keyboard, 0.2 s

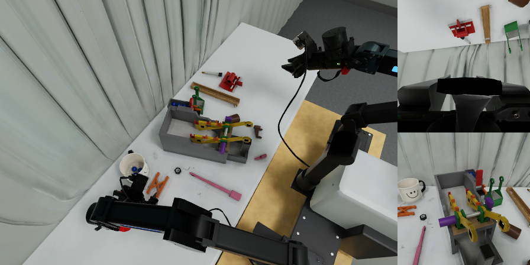R 317 605 653, -59 59 54, -69 -4 -72, 43. L -194 824 249, 26 70 66, -92 -2 38, 58. Camera 874, -1 86 52, 100 1 0

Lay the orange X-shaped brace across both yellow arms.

R> d16 r1 w5 i2 e2 j1 z2 L> d1
